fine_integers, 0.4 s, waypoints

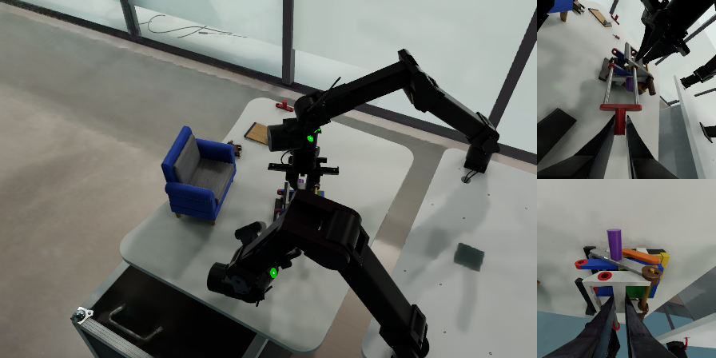R 361 32 88, -8 16 -98, -92 -38 1, 14. L 338 186 67, 6 -91 -40, -73 -31 60, 15. Camera 58 757 1024, 32 -58 -75, -88 -48 0
36147,3167,8849,-25307,16967,2315,1377,33783,18644,6700,18781,-7801,5829,1476

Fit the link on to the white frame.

36143,3135,8868,-25316,17000,2394,0,34271,17649,6700,18761,-7856,5890,0
